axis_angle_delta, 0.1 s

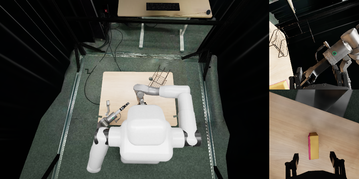R 246 0 155, -32 -11 -94, -35 94 1, 72. L 271 124 244, 65 -75 9, -24 -9 97, 72. Camera 1 48 1345, 34 2 -94, 1 -100 -1

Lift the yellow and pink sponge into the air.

right position: -0.3 -0.1 -1.2; rotation: -0.37 -0.29 -0.88 0.4; gripper: 5.9
left position: 0.0 0.0 0.0; rotation: 0.88 -0.38 -0.28 0.1
